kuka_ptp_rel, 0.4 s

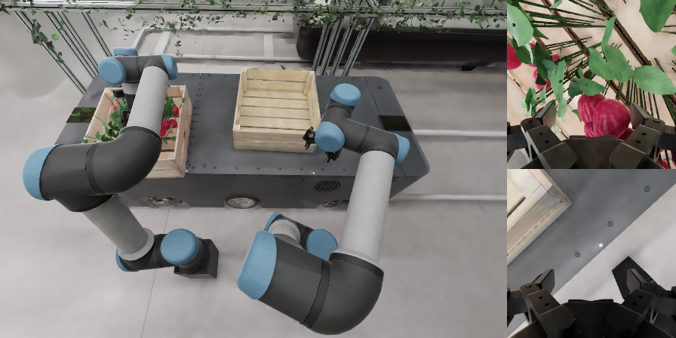R joints -205 -116 116 -89 -90 19, 331 -254 142, 0 1 -100, -69 -72 0, 85. L joints -173 -76 80 -67 -85 -48, 451 460 128, -45 4 -89, 71 -59 -39, 85. Camera -151 9 832, 51 -2 -86, 0 -100 2

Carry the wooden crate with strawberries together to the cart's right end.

L: PTP_REL {A1 -0.15, A2 1.15, A3 -3.99, A4 2.86, A5 -0.07, A6 -0.14}
L: GRIP(84.6)
